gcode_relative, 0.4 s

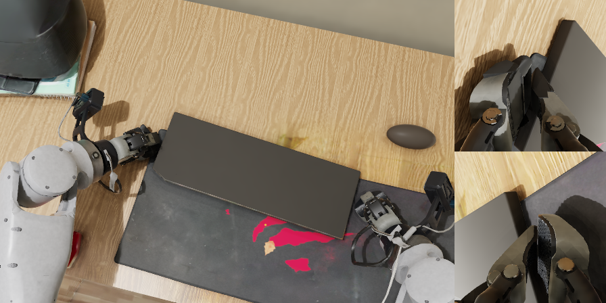R 440 -170 16, 66 35 -66, -34 -64 -69, 0. L 457 247 14, 60 -45 -67, 32 -63 71, 0. Camera 223 44 873, 27 7 -96, 23 -97 0

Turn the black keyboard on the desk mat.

T1 G91 G1 X0.6 Y8.7 Z1.0
T2 G91 G1 X-0.5 Y-9.0 Z0.9 A-0.1 B0.1 C0.0 S0.0
